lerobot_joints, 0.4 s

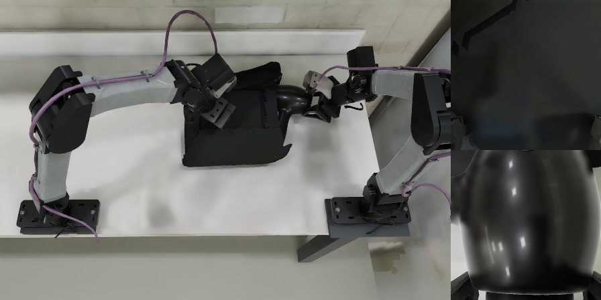R joints 5 97 46 -20 -37 -62, 310 -269 61, 20 62 -76, 96 -28 2, 66. L joints -58 118 90 -41 -6 -19, 269 5 99, 29 -26 -92, -61 -79 3, 85. Camera -228 -2 942, 41 -2 -91, -2 -100 2
{"right_j1.pos": 5.4, "right_j2.pos": 96.9, "right_j3.pos": 46.2, "right_j4.pos": -20.3, "right_j5.pos": -37.0, "right_j6.pos": -62.0, "right_grip.pos": 74, "left_j1.pos": -57.9, "left_j2.pos": 117.6, "left_j3.pos": 90.1, "left_j4.pos": -40.5, "left_j5.pos": -6.0, "left_j6.pos": -19.4, "left_grip.pos": 95}

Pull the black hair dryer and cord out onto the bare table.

{"right_j1.pos": 2.2, "right_j2.pos": 100.7, "right_j3.pos": 49.0, "right_j4.pos": -27.0, "right_j5.pos": -38.8, "right_j6.pos": -72.1, "right_grip.pos": 37, "left_j1.pos": -56.0, "left_j2.pos": 114.7, "left_j3.pos": 85.1, "left_j4.pos": -40.3, "left_j5.pos": -6.8, "left_j6.pos": -17.7, "left_grip.pos": 94}
